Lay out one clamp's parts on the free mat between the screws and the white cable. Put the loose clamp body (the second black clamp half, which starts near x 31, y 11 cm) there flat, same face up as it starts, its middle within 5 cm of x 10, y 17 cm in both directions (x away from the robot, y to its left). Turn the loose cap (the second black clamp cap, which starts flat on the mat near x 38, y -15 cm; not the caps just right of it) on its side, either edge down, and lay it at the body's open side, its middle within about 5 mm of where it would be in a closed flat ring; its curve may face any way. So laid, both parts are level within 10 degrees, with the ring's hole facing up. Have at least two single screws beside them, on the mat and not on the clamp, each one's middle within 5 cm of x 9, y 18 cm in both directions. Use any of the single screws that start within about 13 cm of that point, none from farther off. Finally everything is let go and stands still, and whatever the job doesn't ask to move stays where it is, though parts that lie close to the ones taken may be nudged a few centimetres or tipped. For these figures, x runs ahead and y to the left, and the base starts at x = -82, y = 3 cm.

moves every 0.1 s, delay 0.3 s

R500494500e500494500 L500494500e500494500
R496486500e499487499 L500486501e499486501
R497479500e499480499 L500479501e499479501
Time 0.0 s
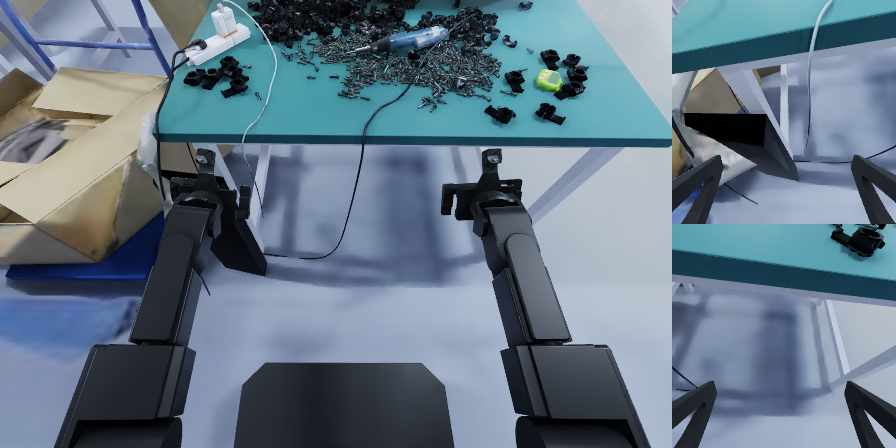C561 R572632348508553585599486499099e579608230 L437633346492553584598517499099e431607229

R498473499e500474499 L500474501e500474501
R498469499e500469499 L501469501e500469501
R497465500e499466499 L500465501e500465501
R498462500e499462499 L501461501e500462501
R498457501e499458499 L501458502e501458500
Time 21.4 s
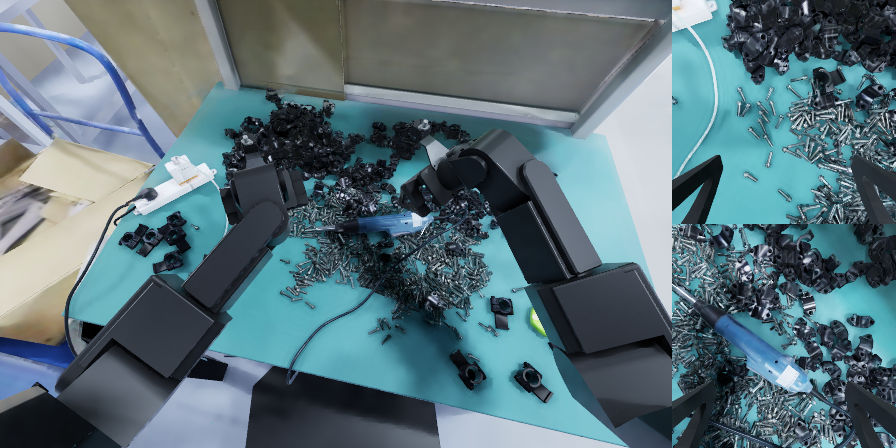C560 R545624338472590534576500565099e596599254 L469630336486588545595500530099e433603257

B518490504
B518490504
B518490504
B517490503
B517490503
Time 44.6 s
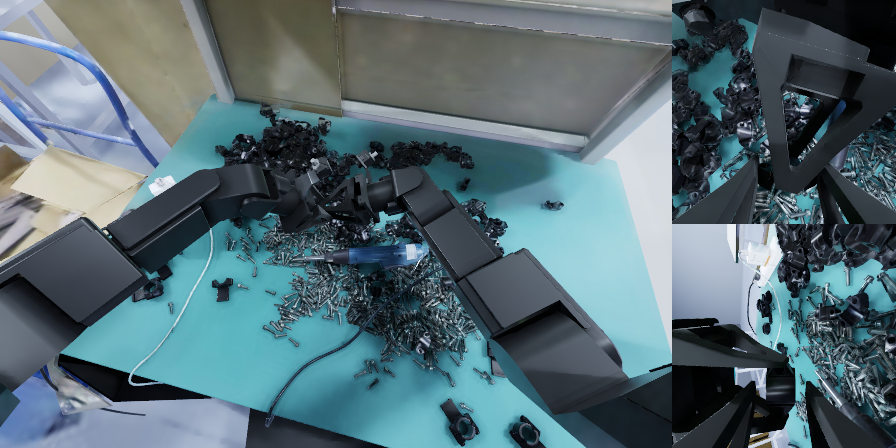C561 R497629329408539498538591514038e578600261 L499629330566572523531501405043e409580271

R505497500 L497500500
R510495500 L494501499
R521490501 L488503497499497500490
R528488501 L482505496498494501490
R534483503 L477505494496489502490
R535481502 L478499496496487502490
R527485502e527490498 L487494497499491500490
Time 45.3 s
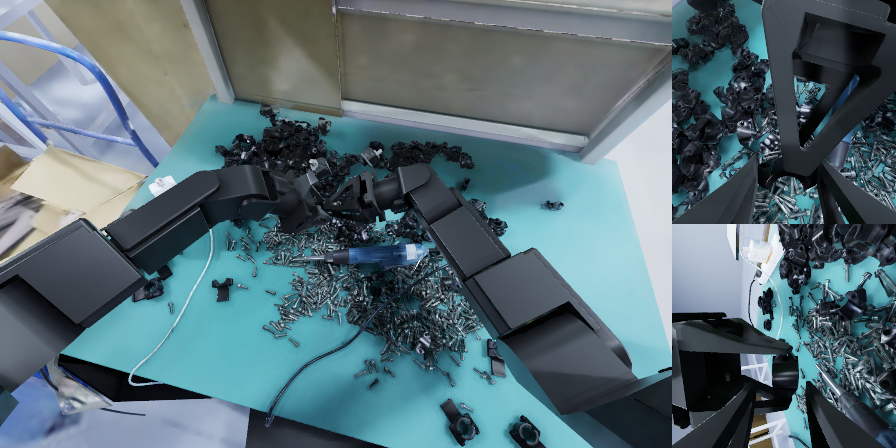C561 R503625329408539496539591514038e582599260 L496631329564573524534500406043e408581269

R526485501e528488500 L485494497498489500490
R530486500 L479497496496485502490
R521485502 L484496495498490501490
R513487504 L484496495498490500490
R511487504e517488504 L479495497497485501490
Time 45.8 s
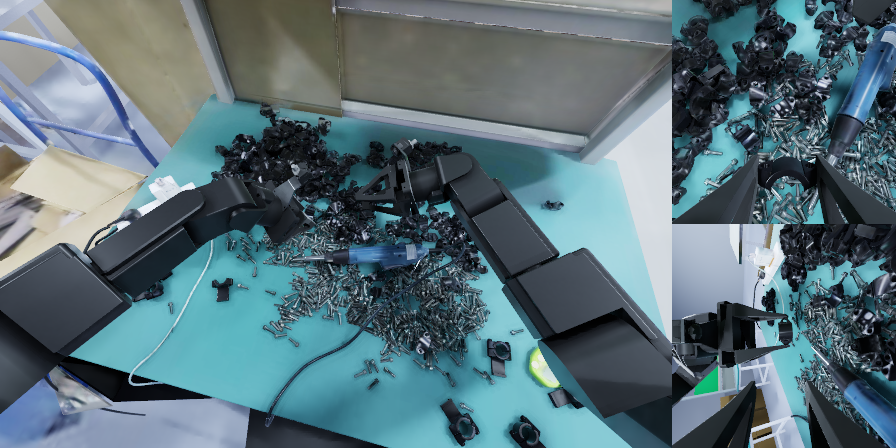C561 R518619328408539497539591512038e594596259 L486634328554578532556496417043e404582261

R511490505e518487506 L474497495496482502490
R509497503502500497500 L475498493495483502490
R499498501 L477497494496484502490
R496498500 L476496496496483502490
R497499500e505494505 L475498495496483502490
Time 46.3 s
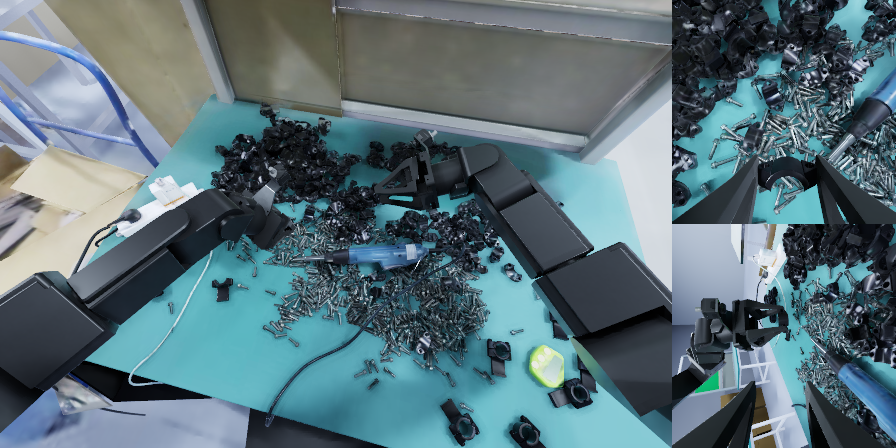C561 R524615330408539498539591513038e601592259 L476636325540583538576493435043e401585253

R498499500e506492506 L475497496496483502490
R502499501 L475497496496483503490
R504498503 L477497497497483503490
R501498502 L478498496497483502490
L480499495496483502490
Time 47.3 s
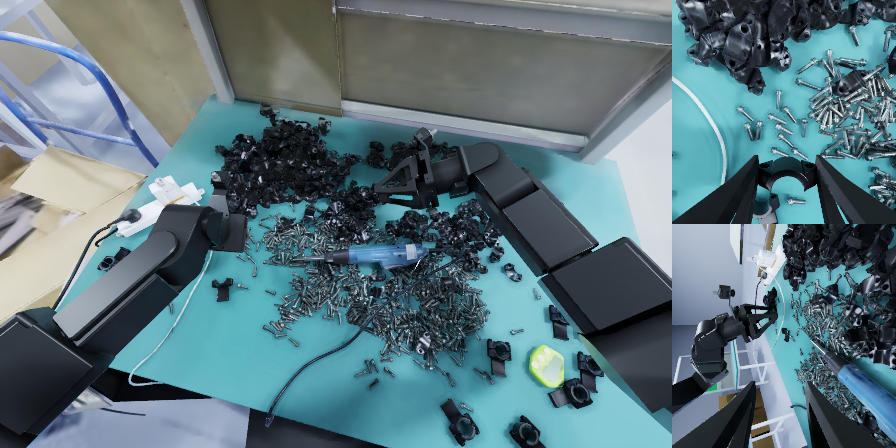C561 R522614330408538499538592513038e603590260 L450640321505593536600497494043e402589243

L487505498498493501490
L486507498498493501490
L488506498499495501490
L492503499499496500490
L493503499499496500490
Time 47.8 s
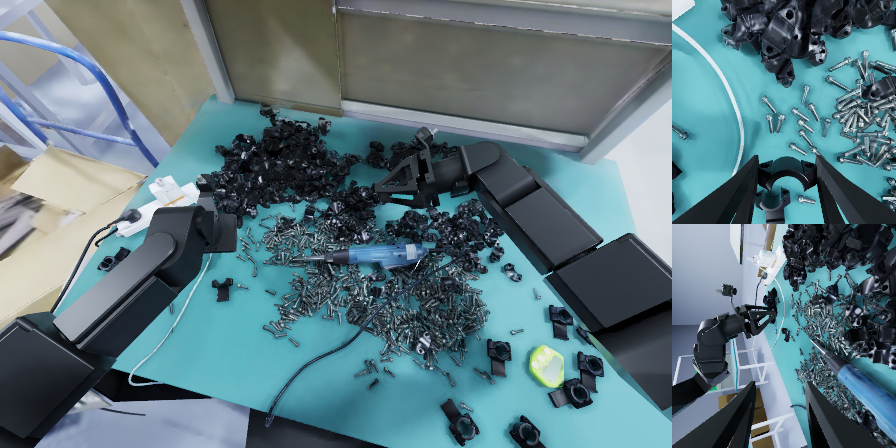C561 R523614330408539498539591514038e604588261 L445641320500594534600498505043e402589242

Re504495504 L492503500499496500490
Re504495504 L491505499499496500490
R503500501 L491505498499496500490
R504499502 L493504498499497500490
R502499502 L496501499
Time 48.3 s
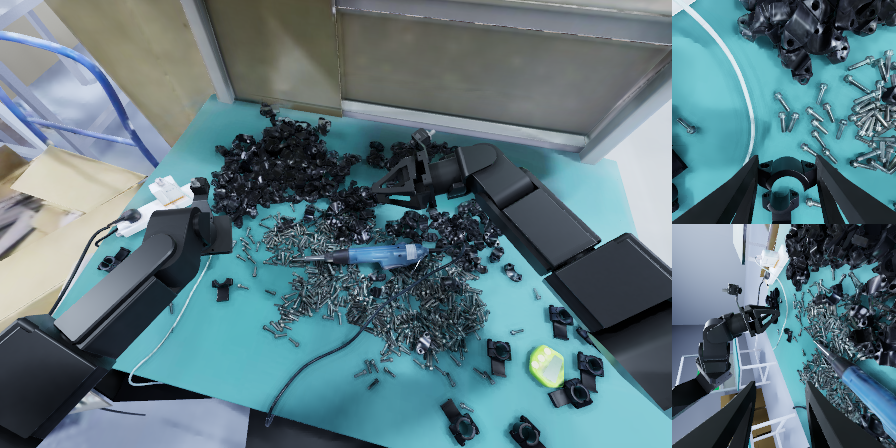C561 R521614329408538497538592514038e604588262 L442643320497594533600499510043e402590241

R501499501 L498500500
L498500500
L498500500
L498500500
hold
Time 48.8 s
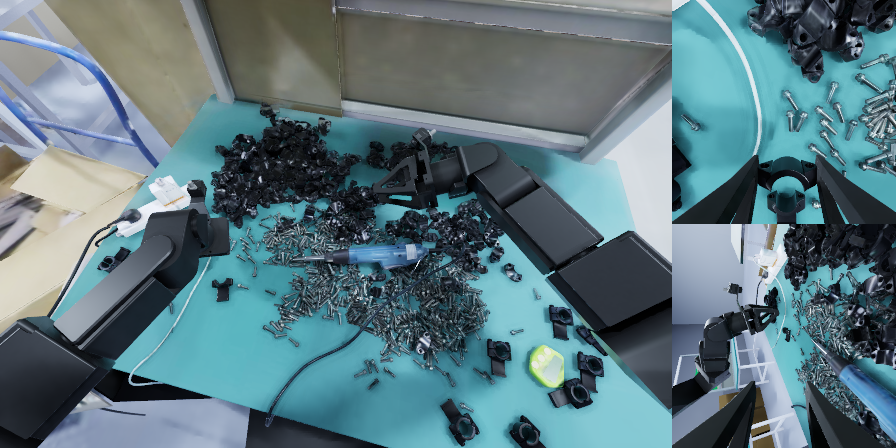C561 R522614329408539498538591514038e605587262 L441644319497595532599500511043e402590241

hold
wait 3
L500501498
L501503496
L501504494
L501504494501500500490
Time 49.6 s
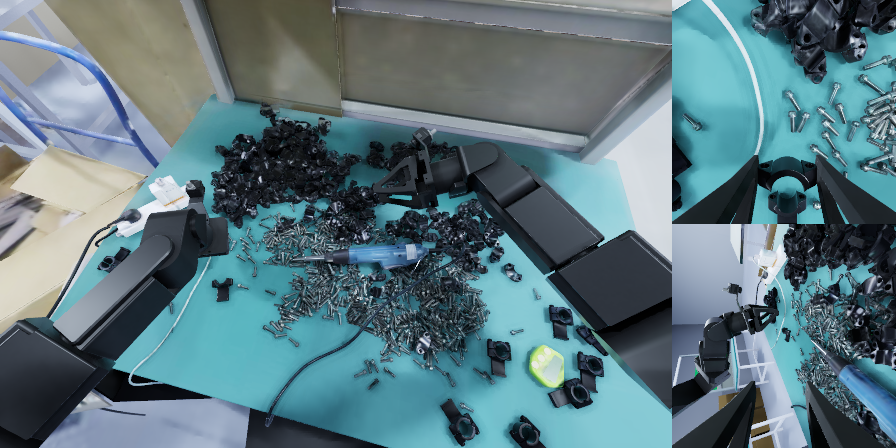C561 R522614329408539498538591514038e605587262 L440644319497595532599500512043e403590240

L501502495
L502502494
L503501496
L503500497
L503500496501500499490
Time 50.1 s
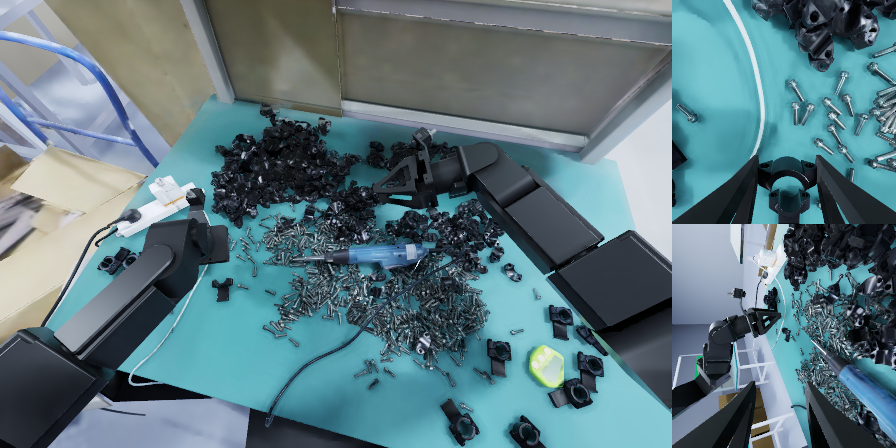C561 R522614329408539498538591514038e605587262 L440647316496595532599500513043e403591237

L502501496
L502501495
L504501495501501499490
L504500496
L504500496
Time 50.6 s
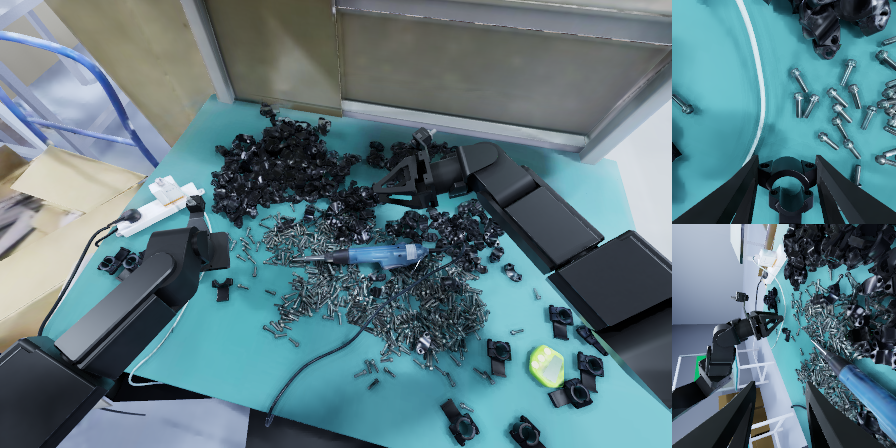C561 R522614329408539498538591514038e605587262 L440650313496595532599500514043e403591235

L505500497
L504500498502501499490
L504500497
L504502496
L504502498
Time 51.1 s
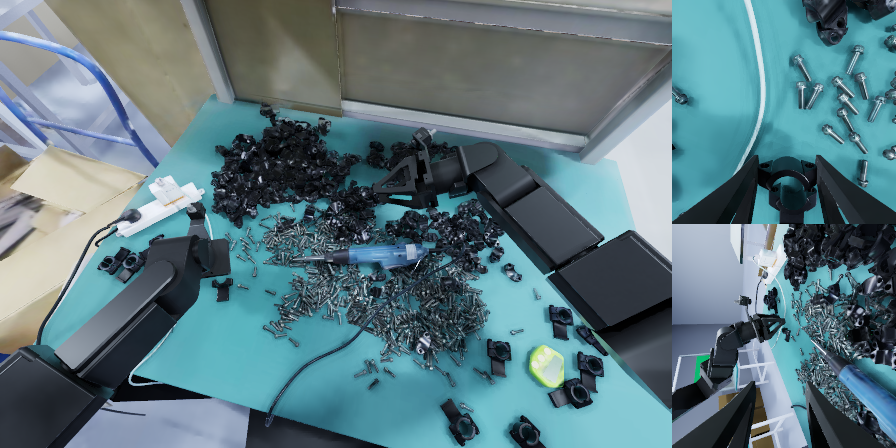C561 R522614329408539498538591514038e605587262 L440652312496594533599499514043e403592233

L503502498
L503503497
L502504498
L502505498
L500504496
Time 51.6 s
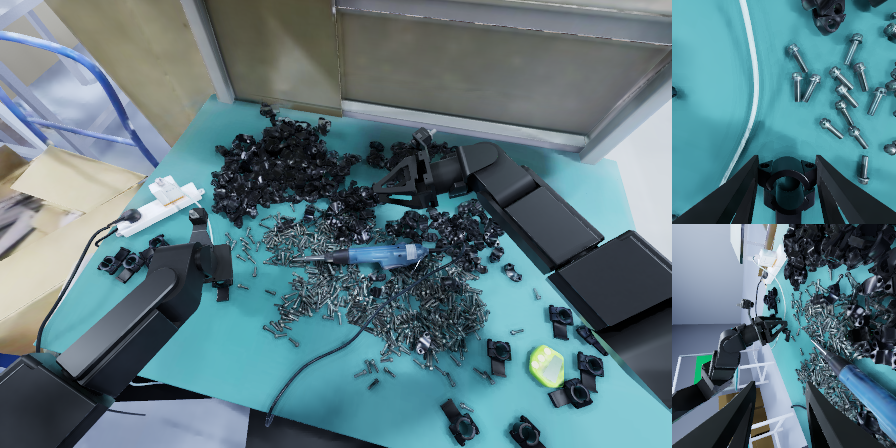C561 R522614329408539498538591514038e605587262 L441653310497594534599498513043e404592231

L500504494
L501502496
L501501495
L502500495
L502500495
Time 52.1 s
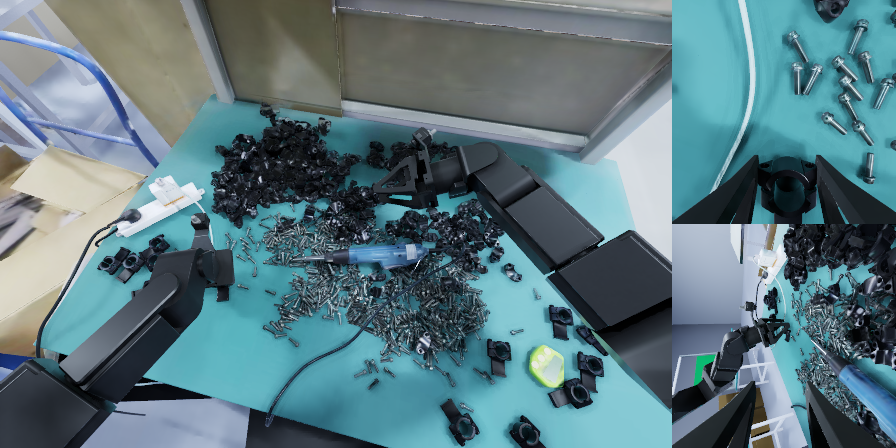C561 R522614329408539498538591514038e605587262 L441656308497594534599498513043e404593230

L502499497
L502498498
L502498498
L502499498
L502499498
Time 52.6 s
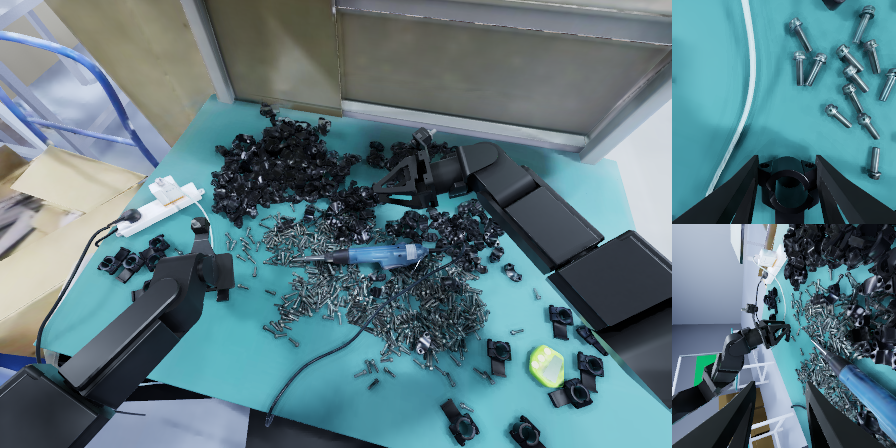C561 R522614329408539498538591514038e605587262 L442656307497594534599498513043e404593229

L502499498
L501499498
L501500498
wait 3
L500499500500500500519
L500499500500500500519
L500499501500500500515
L500497504
L500497504
L500497504
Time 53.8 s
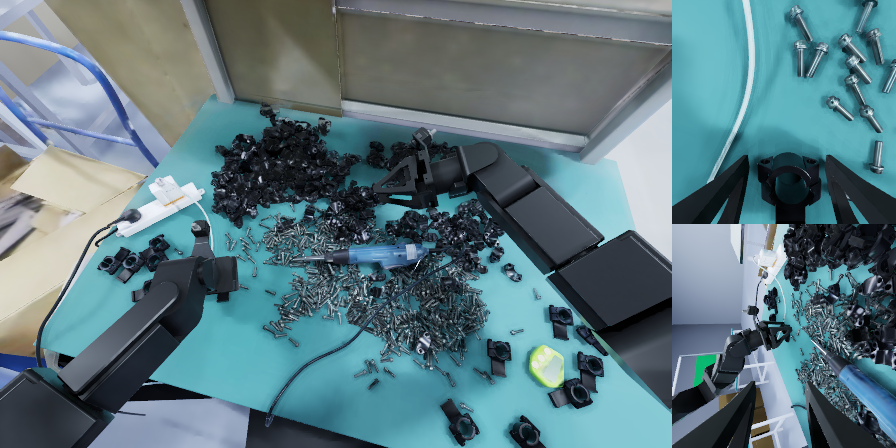C561 R522614329408539498538591514038e605587262 L442657305497594533599498513060e404593228

L500498503
L500494502
L500491502
L503483503
L506477504
L515475505504505500470
L524477504504508501470
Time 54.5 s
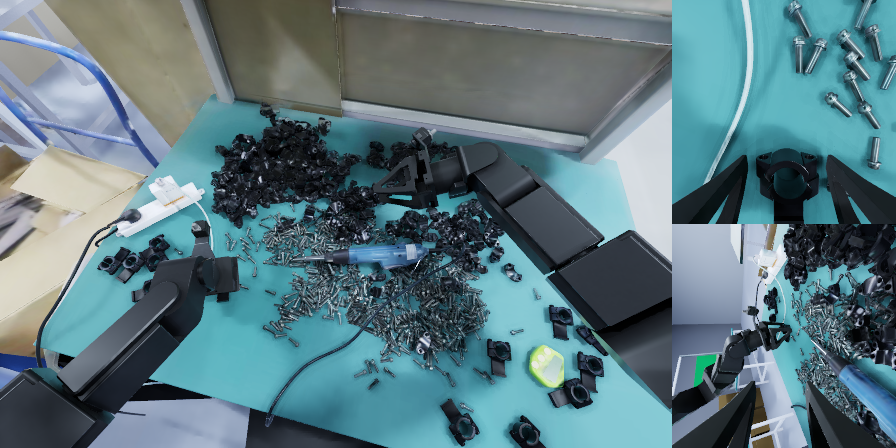C561 R522614329408539498538591514038e605587262 L442655304498595532599498514060e404593228

L519486501502505500482
L521492503503505499500
L520496503503505500500
L526497502502506500500
L523496502502505500500
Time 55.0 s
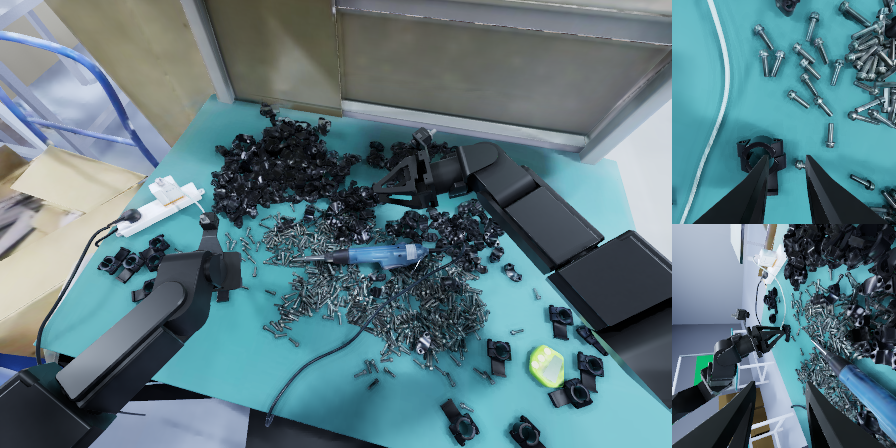C561 R522614329408539498538591514038e605587262 L448649305498594535600499507029e404593230

L517499503502504500500
L512501503502503499500
L509504503
L507505503501502500500
L506505502
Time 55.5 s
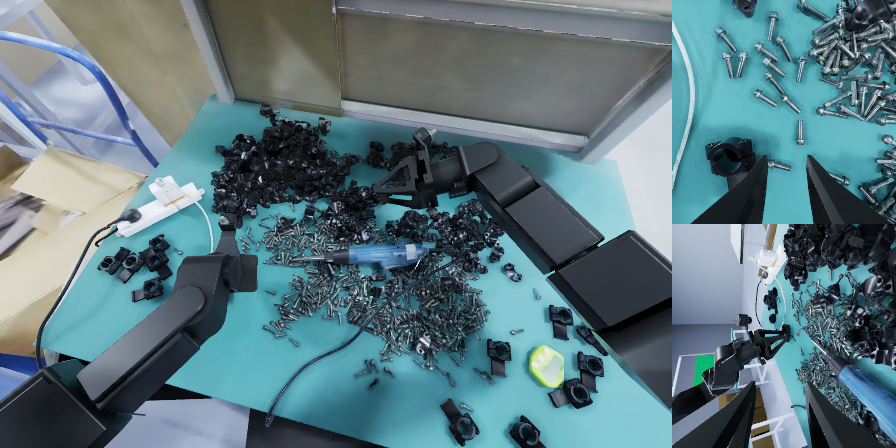C561 R522614329408539498538591514038e605587262 L457649305501593537600499500029e407595231

L503507502
L501508503
L500507502
L500504501
hold
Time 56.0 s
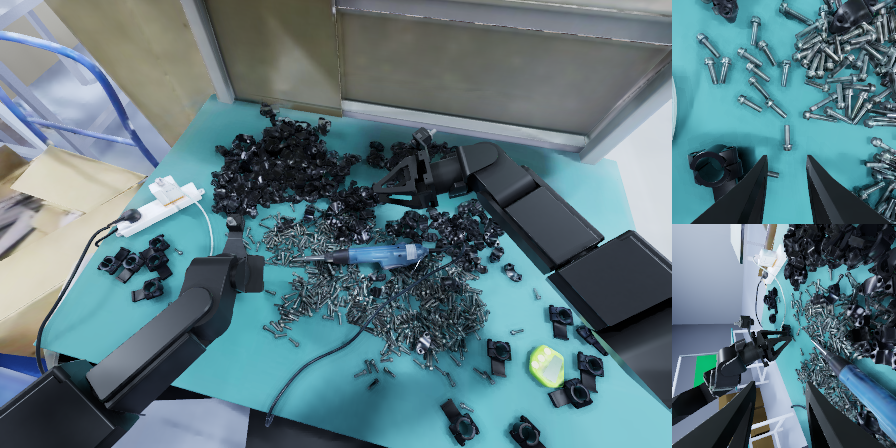C561 R522614329408539498538591514038e605587262 L459651306502592539600499498029e408596232

L501501501
hold
hold
hold
hold
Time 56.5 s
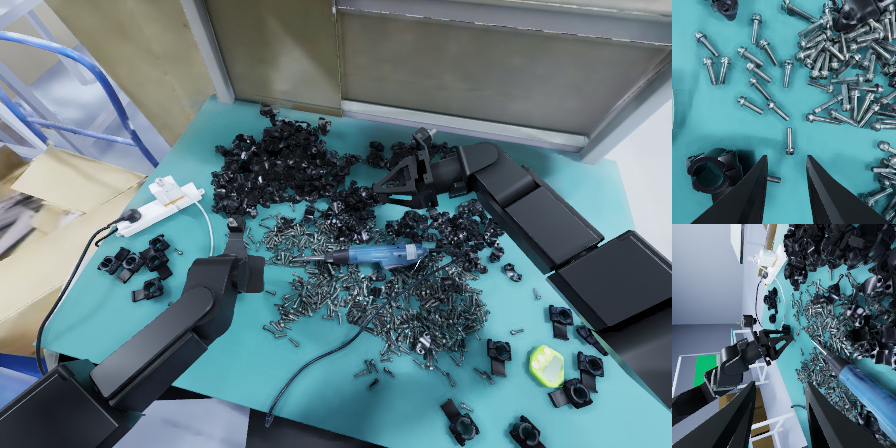C561 R522614329408539498538591514038e605587262 L458651306501592539600499499029e409596232

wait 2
L501502501
L501505502
L501506502
L499506502
L500506502
L499506502
L499506501
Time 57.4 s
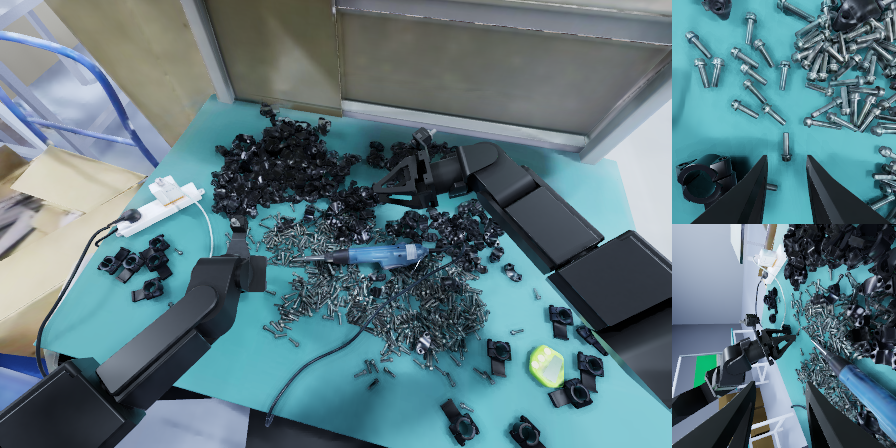C561 R522614329408539498538591514038e605587262 L459654307502592539600499498029e410597232

L499505501
L499505500
L499504500
L499504500
L499503500
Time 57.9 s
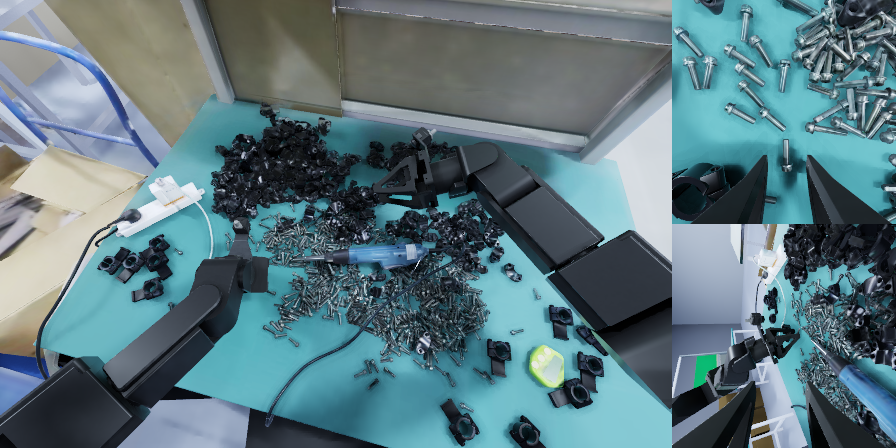C561 R522614329408539498538591514038e605587262 L459657308502592539600499498029e411597233

L500503500
L500500500
hold
hold
hold
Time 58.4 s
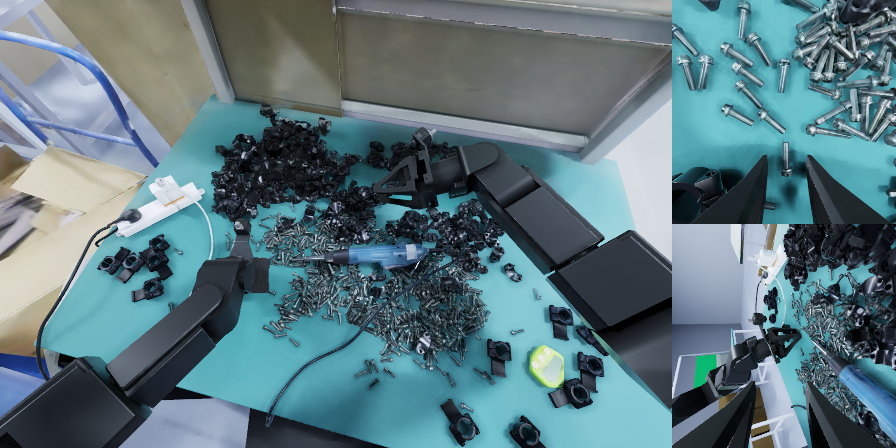C561 R522614329408539498538591514038e605587262 L459658308502592539600499498029e411597233

hold
L500499500
L500499500500500500471
L500499500500500500471
L498499500500500500484
L497499500501500500493
L497499500500500501493
L498499499500500500493
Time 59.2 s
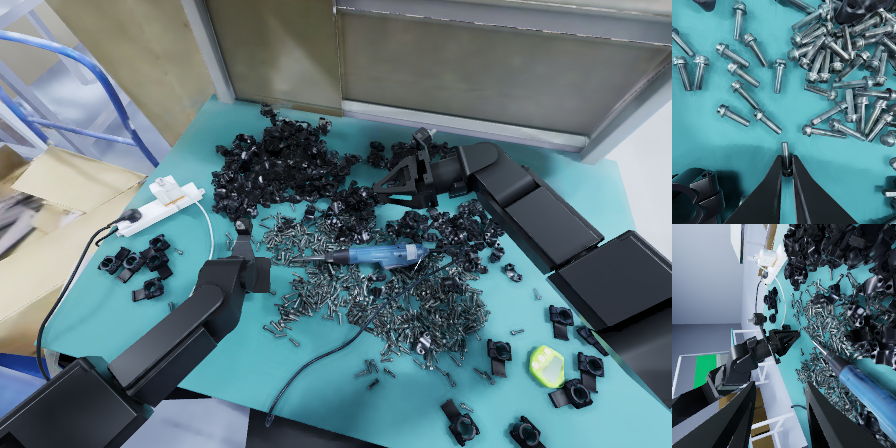C561 R522614329408539498538591514038e605587262 L460658308502592539600499498008e411598233

L499495500
L499490499
L496482497
L492475497501500500493
L482472494502498500493
L474475489503497500493
L468485481501496500493
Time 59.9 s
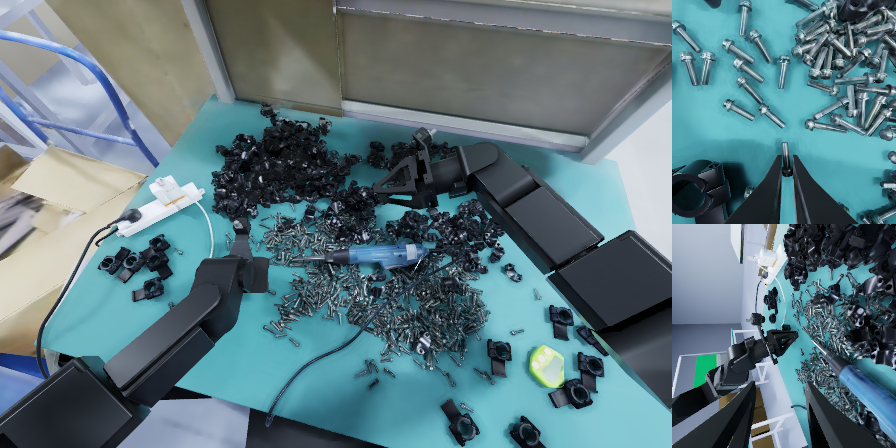C561 R522614329408539498538591514038e605587262 L458654307502593537600499499008e409596232

L468493478500496500493
L471494483501497500493
L473497485501497500493
L475501486501497500493
L480503487
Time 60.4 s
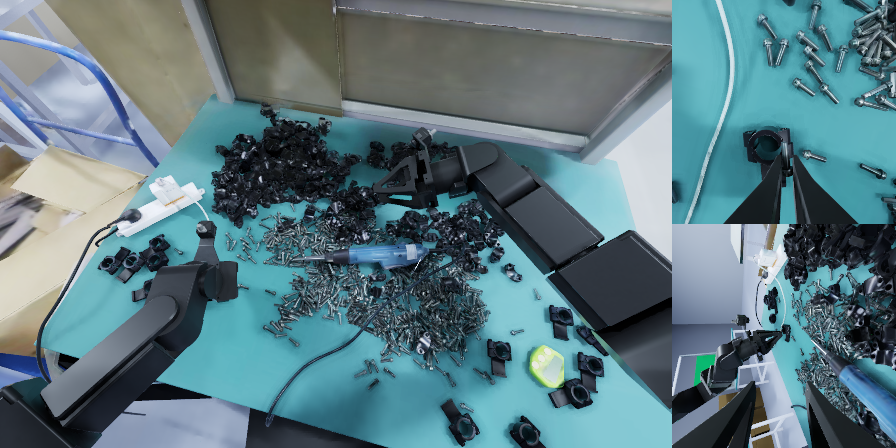C561 R522614329408539498538591514038e605587262 L444649300498593538600500506008e401590224

L488501491
L491504495
L493507497500499500493
L491511493
L492511493
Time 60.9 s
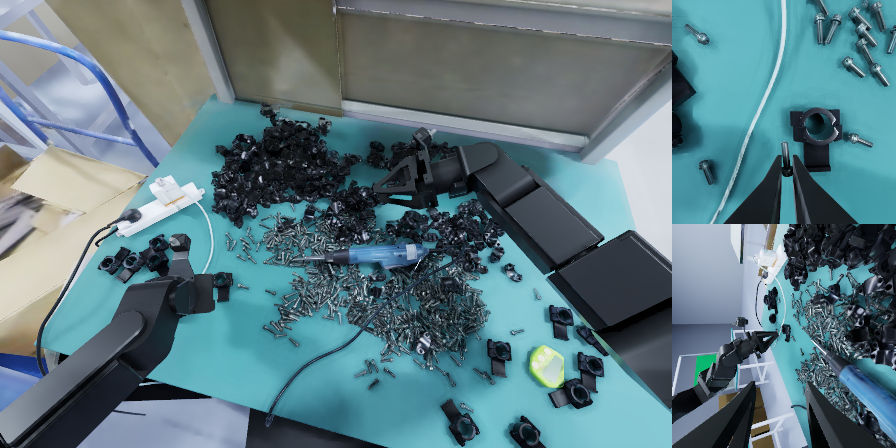C561 R522614329408539498538591514038e605587262 L437650297498592539600499508008e396586218

L495507494
L496506496
L497506496
L496508496
L497506496
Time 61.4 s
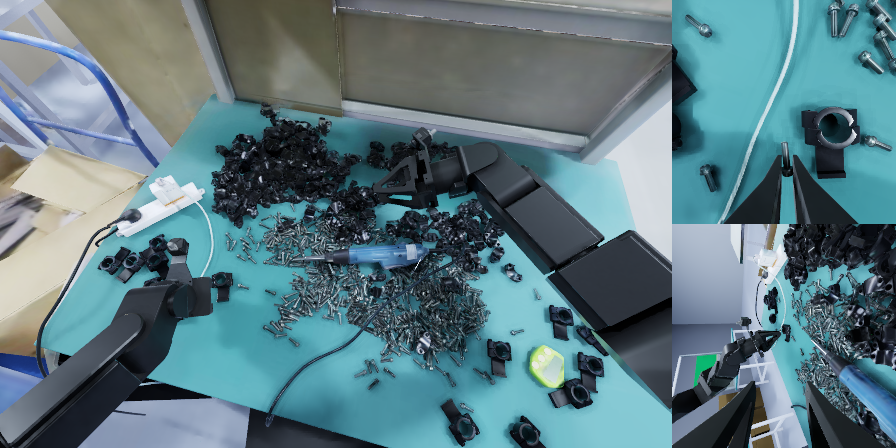C561 R522614329408539498538591514038e605587262 L434654296497592539600499509008e396586218

L498505496
L501504497
L501504496
L502503496
L501502497
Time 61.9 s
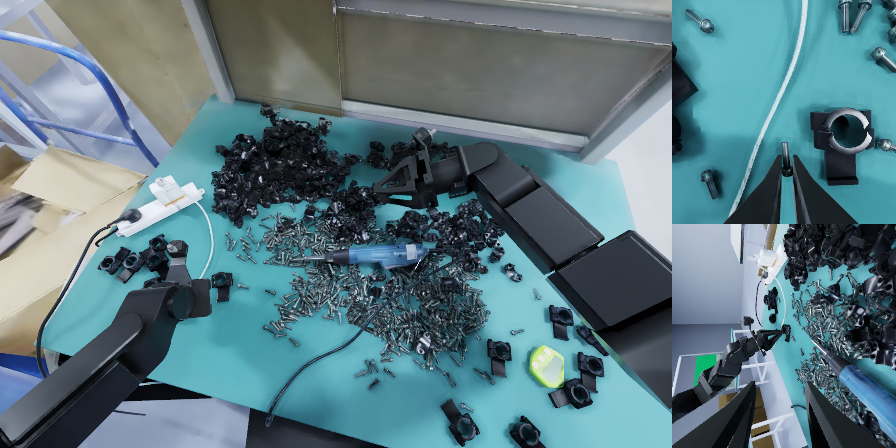C561 R522614329408539498538591514038e605587262 L433656296496592539600500509008e396586217

L501501497
L501501496
L501501497
L501500499
hold
hold
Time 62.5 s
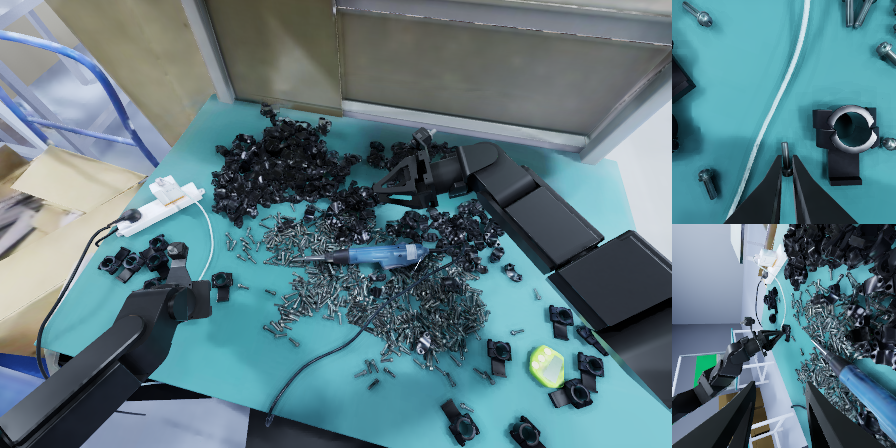C561 R522614329408539498538591514038e605587262 L433657295497592538600500509008e397587217

hold
L500499500500500500514
L500499500500500500512
L500499500500500500510
hold
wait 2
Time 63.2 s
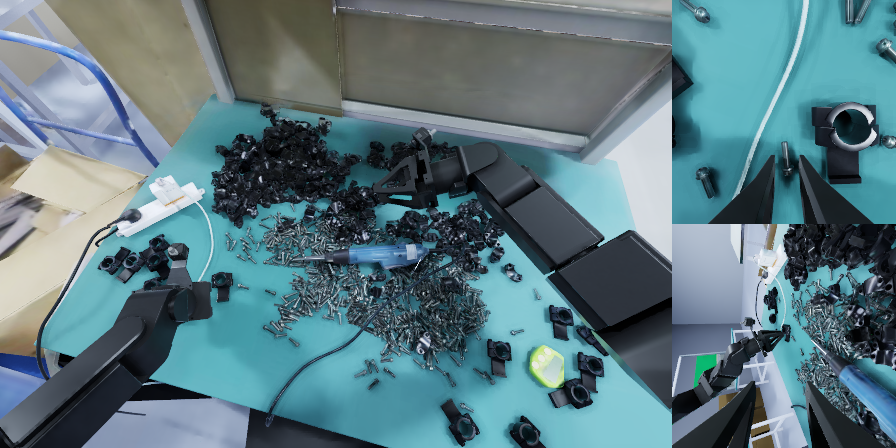C561 R522614329408539498538591514038e605587262 L433657295497592538600500509018e397587217

L501494500
L501489500
L503481502501501500500
L507474504502503500500
L507475505502509501500
L508480506502513501500
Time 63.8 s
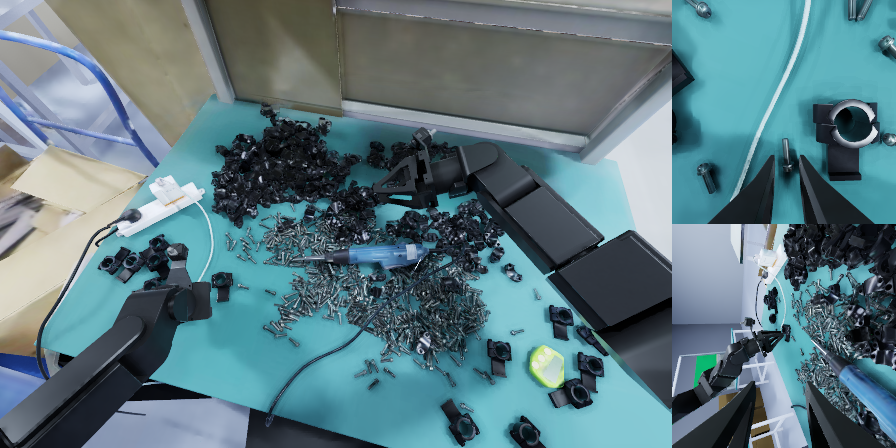C561 R522614329408539498538591514038e605587262 L434655294497593536599499510018e396586217

L508487505502517501500
L510491506502521501500
L507493506502521501500
L506494506501520501500
L505497505500520502500
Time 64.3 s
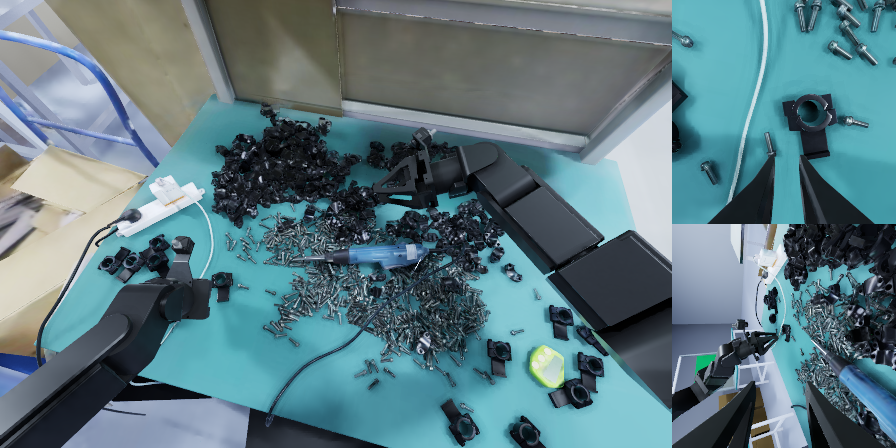C561 R522614329408539498538591514038e605587262 L438649295506593537599499488019e391582219

L503498505500520502500
L500500504500519502500
L500500504500519502500
L501500503500519502500
L500500504501519502500
